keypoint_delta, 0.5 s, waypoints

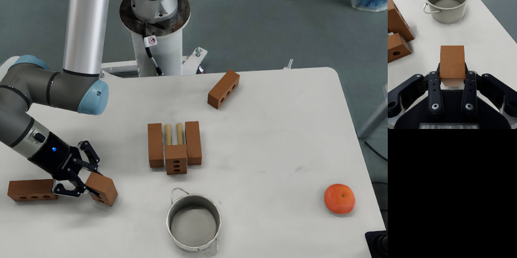R -207 883 313, 64 72 -27, -37 -2 -93, 38. Camera 973, 2 88 47, 100 -2 0

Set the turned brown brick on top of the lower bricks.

R526427499424540465472528535
